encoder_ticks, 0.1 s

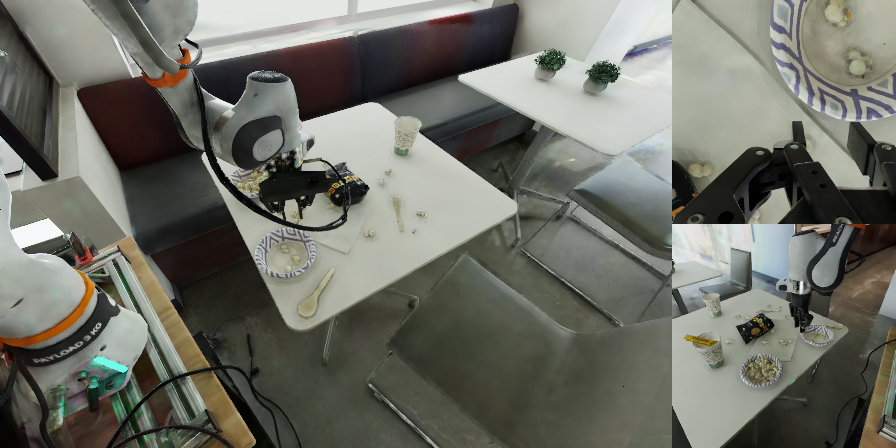R joints -8 14 11 -147 -12 162 -51, 447 31 78, 1 -2 -100, -90 44 -2, 38. Camera 176 -430 646, 44 49 -75, 75 -67 1
1956,2207,2171,377,1911,3888,1469,38

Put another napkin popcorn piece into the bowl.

1967,2264,2178,430,1923,3883,1478,37
